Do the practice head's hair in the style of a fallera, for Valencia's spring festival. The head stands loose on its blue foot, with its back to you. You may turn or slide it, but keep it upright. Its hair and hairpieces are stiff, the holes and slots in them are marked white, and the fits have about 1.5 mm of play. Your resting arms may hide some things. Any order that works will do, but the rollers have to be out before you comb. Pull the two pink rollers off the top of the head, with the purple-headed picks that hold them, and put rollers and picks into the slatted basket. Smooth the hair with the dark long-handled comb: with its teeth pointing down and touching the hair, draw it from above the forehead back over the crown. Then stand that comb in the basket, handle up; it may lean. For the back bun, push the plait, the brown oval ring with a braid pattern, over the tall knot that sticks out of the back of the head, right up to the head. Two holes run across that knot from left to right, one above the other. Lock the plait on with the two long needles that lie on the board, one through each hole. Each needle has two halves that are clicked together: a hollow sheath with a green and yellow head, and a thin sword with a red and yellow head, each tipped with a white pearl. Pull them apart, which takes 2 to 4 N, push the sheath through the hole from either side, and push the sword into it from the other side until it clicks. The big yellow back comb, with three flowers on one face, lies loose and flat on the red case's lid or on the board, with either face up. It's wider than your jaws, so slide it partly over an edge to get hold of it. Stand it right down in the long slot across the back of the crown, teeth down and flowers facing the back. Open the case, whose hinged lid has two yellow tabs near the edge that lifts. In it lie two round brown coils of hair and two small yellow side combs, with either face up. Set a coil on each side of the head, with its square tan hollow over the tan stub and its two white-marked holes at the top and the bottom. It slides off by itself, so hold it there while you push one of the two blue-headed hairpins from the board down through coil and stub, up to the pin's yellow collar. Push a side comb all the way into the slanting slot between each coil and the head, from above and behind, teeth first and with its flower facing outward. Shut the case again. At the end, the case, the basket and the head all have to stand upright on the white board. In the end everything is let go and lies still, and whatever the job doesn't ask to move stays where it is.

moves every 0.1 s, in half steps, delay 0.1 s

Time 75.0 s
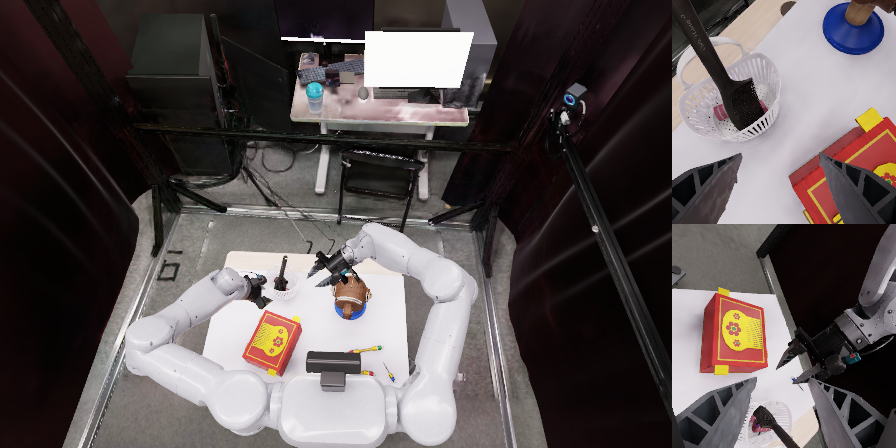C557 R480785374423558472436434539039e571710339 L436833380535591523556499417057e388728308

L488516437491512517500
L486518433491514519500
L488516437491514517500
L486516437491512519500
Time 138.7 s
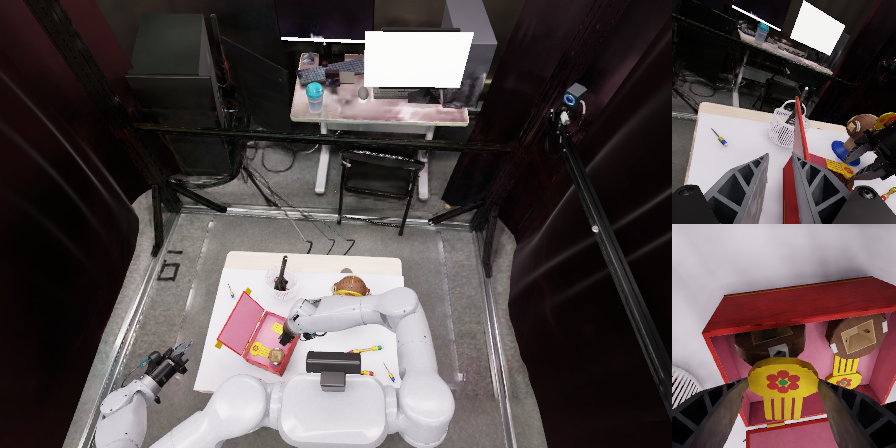C557 R454843350462592506454486412050e550753338 L385807333547532583586460467017e392733238

R527488492494508502490
R525488492494506504490
R527488492492506503490
R527488492492508503490e532486502
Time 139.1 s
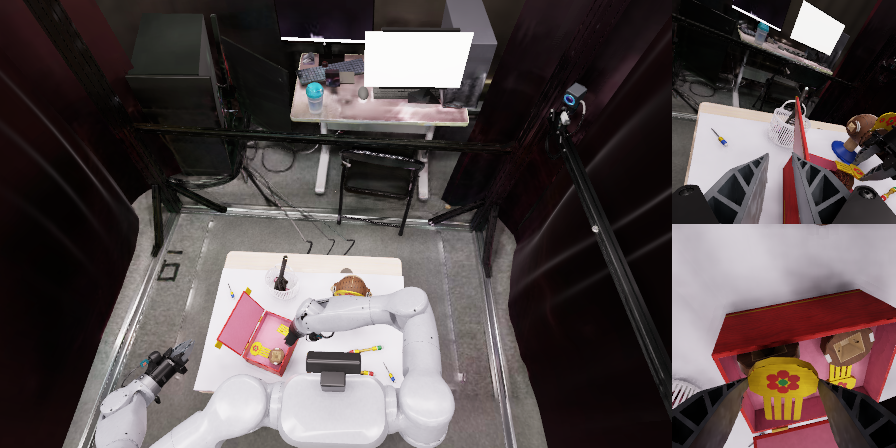C557 R460841348461592503451481415050e556752338 L385807333547532583586460467017e392733238

R527488492492508503490e530484502
R528490494494506502490
R529490492492508501490
R527488490492508503490
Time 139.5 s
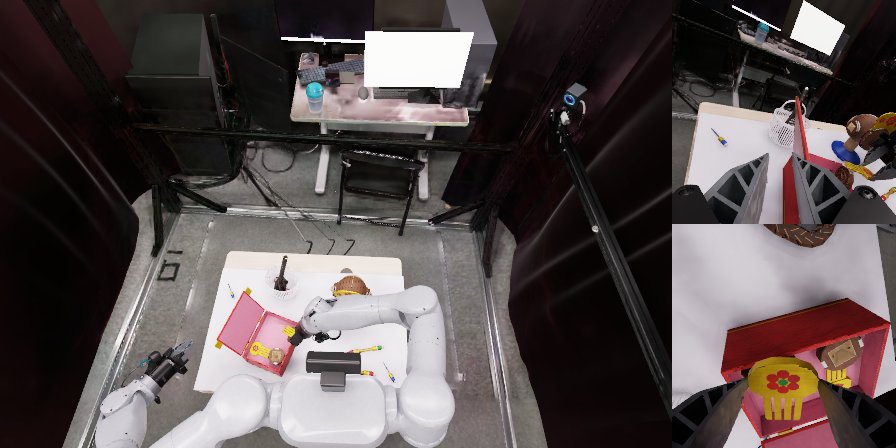C557 R465840346459591499447476419050e562750338 L385807333547532583586460467017e392733238

R526488494492508503490
R520490495494506502490
R518490495494506504490
R522490493492508503490
